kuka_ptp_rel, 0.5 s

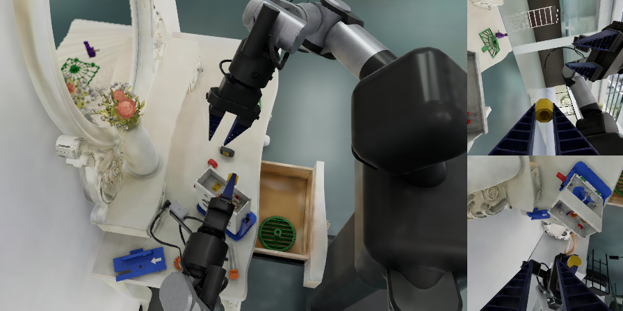R joints -57 -68 10 -123 -93 87 56, 381 -125 375, 36 43 -83, -91 -2 -41, 36. L joints -80 59 -94 -91 22 -52 -42, 340 -55 317, -12 -99 -2, -16 0 99, 24. Camera 280 334 1124, 7 -49 -87, -99 -14 0

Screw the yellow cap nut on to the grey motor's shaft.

R: PTP_REL {A1 23.44, A2 3.61, A3 -16.95, A4 -4.24, A5 -10.14, A6 -9.74, A7 -5.11}
R: GRIP(36.2)
L: PTP_REL {A1 1.45, A2 6.73, A3 -3.55, A4 -6.83, A5 -2.23, A6 -6.41, A7 -4.65}
L: GRIP(0.0)
